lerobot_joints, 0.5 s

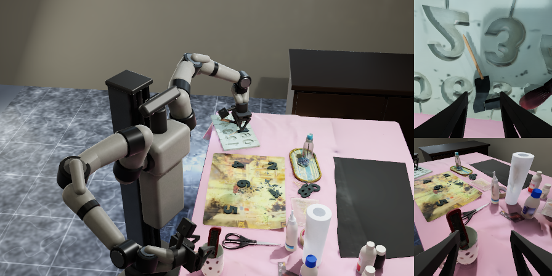R joints -70 92 -75 -96 77 -23 -80, 421 -270 234, 18 95 -27, 98 -19 1, 57. L joints -96 116 -112 -75 -75 -62 0, 18 576 39, -1 0 -100, -82 58 0, 36. Torso joints 440. Base. Camera 1005 -1074 1285, -48 67 -56, 81 58 0
{"right_j1.pos": -69.7, "right_j2.pos": 92.0, "right_j3.pos": -75.5, "right_j4.pos": -96.3, "right_j5.pos": 76.9, "right_j6.pos": -22.6, "right_j7.pos": -79.5, "right_grip.pos": 64, "left_j1.pos": -95.8, "left_j2.pos": 115.7, "left_j3.pos": -112.2, "left_j4.pos": -75.4, "left_j5.pos": -74.9, "left_j6.pos": -62.1, "left_j7.pos": -0.1, "left_grip.pos": 40, "t1.pos": 440.0, "forward.pos": 0.0, "left.pos": 0.0, "turn_left.pos": 0.0}

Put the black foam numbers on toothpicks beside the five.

{"right_j1.pos": -69.7, "right_j2.pos": 92.0, "right_j3.pos": -75.5, "right_j4.pos": -96.3, "right_j5.pos": 76.9, "right_j6.pos": -22.6, "right_j7.pos": -79.5, "right_grip.pos": 64, "left_j1.pos": -96.2, "left_j2.pos": 120.4, "left_j3.pos": -99.9, "left_j4.pos": -80.9, "left_j5.pos": -67.7, "left_j6.pos": -71.9, "left_j7.pos": -12.7, "left_grip.pos": 55, "t1.pos": 440.0, "forward.pos": 0.0, "left.pos": 0.0, "turn_left.pos": -0.1}
